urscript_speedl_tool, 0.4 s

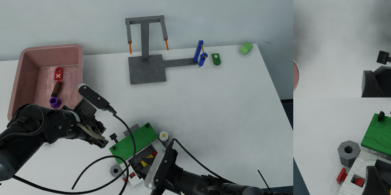R -8 612 89, -76 55 36, 45 4 89, 32. L -136 552 189, 23 93 30, 77 2 -64, 30. Camera 703, 0 89 45, 100 0 0

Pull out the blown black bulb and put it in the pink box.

speedl(in_tool([0.006, 0.073, -0.019, -0.16, -0.12, 0.28]), a=5) # right
rq_move(153) # right
speedl(in_tool([0.020, -0.112, -0.008, 0.12, 0.10, -0.24]), a=5) # left
rq_move(255) # left
